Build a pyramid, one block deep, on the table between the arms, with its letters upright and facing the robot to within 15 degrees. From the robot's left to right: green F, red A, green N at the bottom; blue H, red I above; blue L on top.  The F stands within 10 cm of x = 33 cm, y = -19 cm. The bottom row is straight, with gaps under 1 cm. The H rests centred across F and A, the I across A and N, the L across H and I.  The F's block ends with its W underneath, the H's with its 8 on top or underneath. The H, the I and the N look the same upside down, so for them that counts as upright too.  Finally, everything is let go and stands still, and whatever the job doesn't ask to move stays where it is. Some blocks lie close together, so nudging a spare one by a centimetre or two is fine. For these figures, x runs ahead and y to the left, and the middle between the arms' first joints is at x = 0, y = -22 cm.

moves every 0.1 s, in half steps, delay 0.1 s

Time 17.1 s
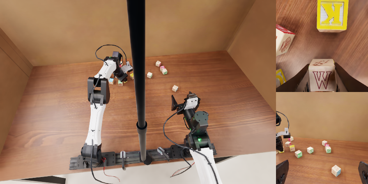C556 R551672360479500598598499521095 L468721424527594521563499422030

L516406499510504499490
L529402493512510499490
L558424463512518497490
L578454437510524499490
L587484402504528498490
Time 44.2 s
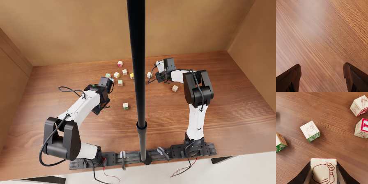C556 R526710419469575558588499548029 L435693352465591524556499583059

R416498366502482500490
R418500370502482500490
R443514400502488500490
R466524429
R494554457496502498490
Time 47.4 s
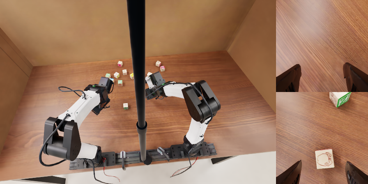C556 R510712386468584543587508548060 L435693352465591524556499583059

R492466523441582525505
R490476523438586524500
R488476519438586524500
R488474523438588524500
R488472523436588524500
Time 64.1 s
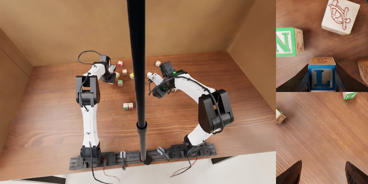C556 R522694377468590528565500576060 L443721420509594532597499476030

L500498502502500500487
L500498504502500500487
L501460510506504501490
L505420516512508499490
L507408495510520501490
L508398479512530499490
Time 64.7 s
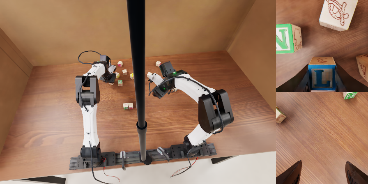C556 R522694377468591528565500576060 L444721419509595530597498475030

L505404448516548501490
L500428414514560501490
L494460387512568503490
L491476375510574503490
L491480381510568501490
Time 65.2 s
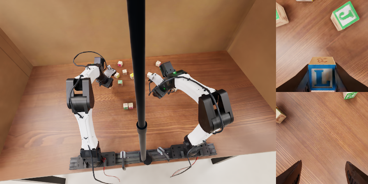C556 R522694377468591528565500576060 L443712401518595527585499447030

L491478397514560501490
L494488429514546499490
L496502451512534499490
L500528474506522499490
L504548480498512498490
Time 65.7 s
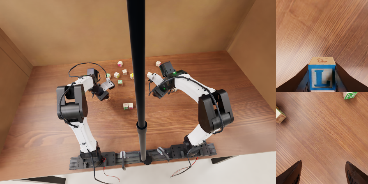C556 R522694377468591528565500576060 L440715382525594521565500424030

L505534492500506498490
L505528494
L505516494
L504508498
L504508498
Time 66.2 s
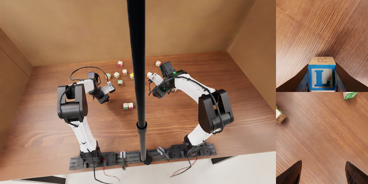C556 R522694377468591528565500576060 L440720380526594521562501422030

L504508498
L504506498
L504506498
L502504500
hold
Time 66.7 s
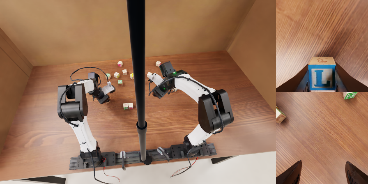C556 R522694377468591528565500576060 L441721380526594521562500422030

hold
hold
hold
L498500500500500500531
L498500500500500500531
L498500500500500500519
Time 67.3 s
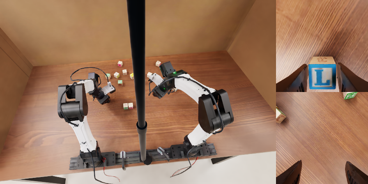C556 R522694377468591528565500576060 L441721380527594520562499421040

hold
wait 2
R511498493500506498500 L499466510504498500500
R522494484502512498500 L498430522510496499500
R553496471502526498500 L493408528512492501500
R580498463500540498500 L488384541518486504500
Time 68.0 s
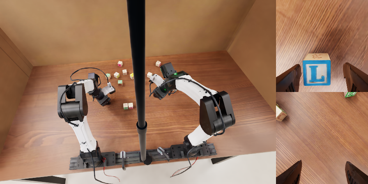C556 R522694375468590528565500576060 L441721378527595517562496422059

R603502455500550498500 L488408567522474500500
R613506450498556498500 L488446585524462496500
R600498459500550500500 L487464615531448489494
R585490474502544500500 L486468635536436483494
R554492485502530500500 L486470649539432473500
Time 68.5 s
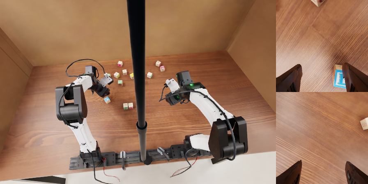C556 R543692365477589539585499552060 L439710393525589538574508433055

R535502489498520498500 L488472652539432465500
R519518492490512497500 L489482640538438461500
R513530493484510495500 L492492628534442459500
R509528495486508495500 L494502604525456464500
R509524495488506495500 L494504588521466472500
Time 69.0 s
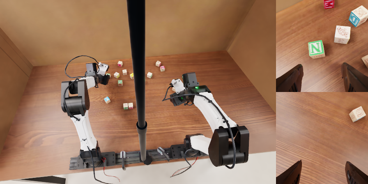C556 R547692364480588542590499544060 L436709422521567572594507467054

R507518495492506497500 L498496562516476481500
R507516495492504497500 L500486544511484487500
R506516497492504497500 L501478530507488493500
R506512499492504497500 L504474526506492497500
R506510499494504497500 L504474522506494499500
